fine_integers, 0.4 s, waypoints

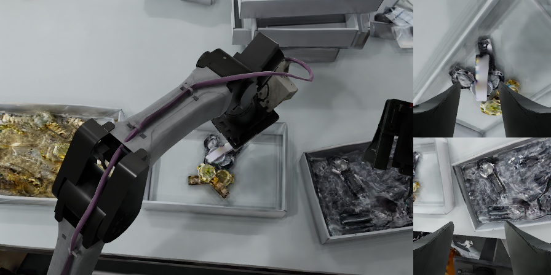R 293 -268 207, 49 19 -85, -1 -97 -22, 63. L 370 -23 65, 17 -19 -97, -74 -67 0, 45. Camera -2 -16 861, 42 5 -91, 11 -99 0
29337,-26812,20690,-28322,977,-7325,6258,37044,-2331,6476,27532,-12307,3618,4541

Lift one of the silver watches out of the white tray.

29337,-26806,20681,-28310,977,-7351,6316,37071,-2754,3339,27472,-12448,3780,4470
